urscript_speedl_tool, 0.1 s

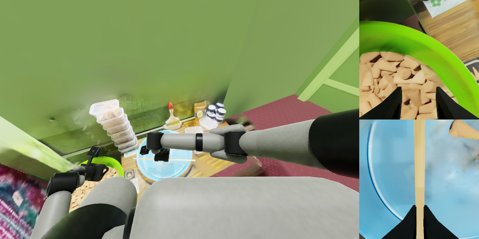R -92 599 289, 0 100 0, 4 0 100, 6. L -396 590 230, 5 87 49, 100 0 -10, 32. Base. Camera 1004, -1 71 71, 100 1 0

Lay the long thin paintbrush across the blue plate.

speedl(in_tool([-0.028, 0.017, 0.032, -0.03, -0.08, 0.05]), a=5) # right
rq_move(255) # right
speedl(in_tool([0.000, 0.000, 0.000, 0.00, 0.00, 0.00]), a=5) # left
rq_move(161) # left
set_base([0.000, 0.000, 0.00])
